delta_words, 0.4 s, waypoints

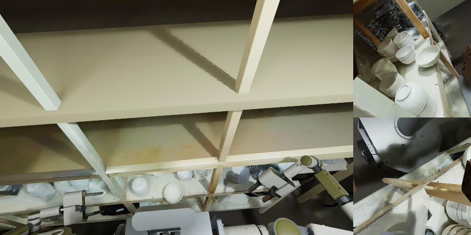R 398 979 303, -54 81 -22, -82 -44 38, 84. L -427 984 274, 95 19 23, 9 57 -82, 84. Camera 1289, -2 75 66, 100 3 0

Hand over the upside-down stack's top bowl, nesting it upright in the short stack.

R left 3 down 18 near 4 tipnear 2 cw 3 tipleft 1 L right 16 down 19 away 1 tipnear 1 ccw 4 tipright 6 close 1
